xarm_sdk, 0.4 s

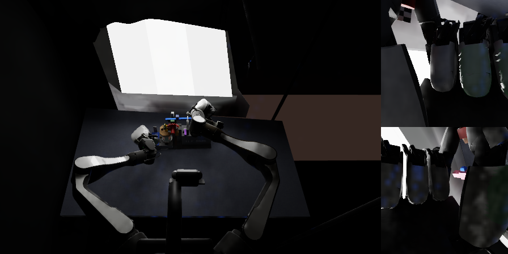R 548 -117 194, 1 -24 -97, -100 -5 0, 13, tips 30 92 68, 32 53 72, 19 75 5, 35 73 -7, 50 72 -24. L 529 174 67, 65 -58 -50, 64 76 -5, 14, tips 38 -97 65, 37 -57 67, 19 -76 8, 34 -73 -5, 46 -74 -24. Camera -130 -3 1137, 57 -1 -82, 0 -100 2
right.set_servo_cartesian([547.7, -117.2, 194.3, -179.8, -14.2, -87.2])
right.set_gripper_position(116)
right.move_thumb(29.8, 92.3, 67.9)
right.move_index(31.7, 53.5, 71.9)
right.move_middle(19.2, 75.4, 4.9)
right.move_ring(35.3, 73.0, -7.2)
right.move_little(49.7, 72.1, -24.0)
left.set_servo_cartesian([529.0, 174.4, 67.3, -174.3, 60.1, 144.9])
left.set_gripper_position(128)
left.move_thumb(38.4, -97.3, 65.0)
left.move_index(37.2, -56.5, 67.2)
left.move_middle(19.1, -75.9, 8.0)
left.move_ring(34.1, -73.5, -5.4)
left.move_little(45.8, -73.7, -24.1)

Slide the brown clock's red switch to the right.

right.set_servo_cartesian([547.8, -127.9, 193.8, -180.1, -15.1, -88.1])
right.set_gripper_position(0)
right.move_thumb(29.8, 92.4, 67.9)
right.move_ring(35.2, 73.0, -7.2)
left.set_servo_cartesian([528.8, 174.2, 67.4, -174.3, 60.1, 144.9])
left.set_gripper_position(0)
left.move_index(37.3, -56.0, 67.4)
left.move_middle(19.2, -75.9, 8.1)
